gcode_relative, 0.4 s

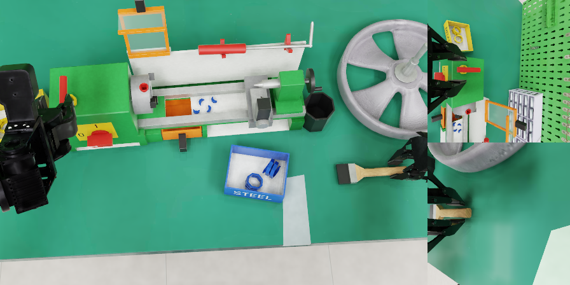R 464 -365 20, -1 41 -91, -100 -4 -1, 25. L 513 295 284, 78 4 -63, 6 -100 1, 36. Camera 139 38 1089, 35 -1 -94, -3 -100 0

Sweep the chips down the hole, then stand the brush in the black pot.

T1 G91 G1 X-0.4 Y0.4 Z13.2 A0.0 B0.0 C0.0 S0.0
T2 G91 G1 X0.0 Y0.0 Z0.0 A0.0 B0.0 C0.0 S36.2
